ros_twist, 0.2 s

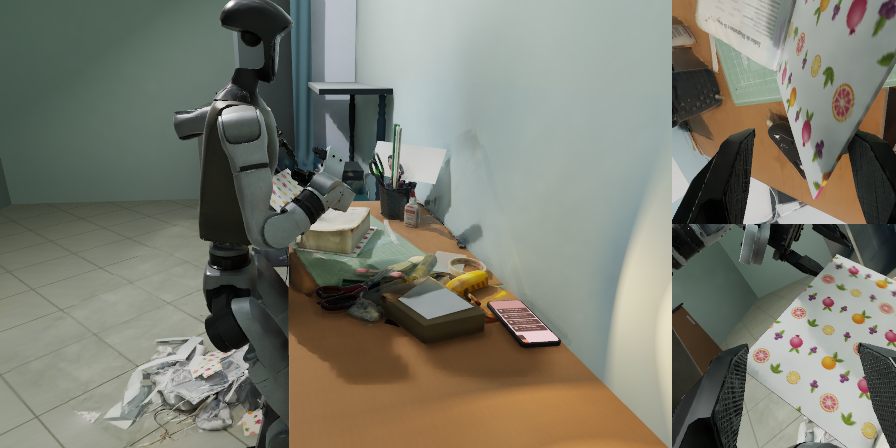R 114 76 192, -37 93 2, 80 32 -51, 53. L 78 299 165, 57 -14 -81, -81 7 -58, 44. Camera 82 -965 430, 10 94 -32, 99 -10 0

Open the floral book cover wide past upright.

right_twist: {linear: {x: 0.000, y: 0.000, z: 0.000}, angular: {x: 0.00, y: 0.00, z: 0.00}}
right_gripper: {position: 0.053}
left_twist: {linear: {x: -0.030, y: 0.014, z: -0.045}, angular: {x: -0.06, y: -0.01, z: 0.12}}
left_gripper: {position: 0.044}
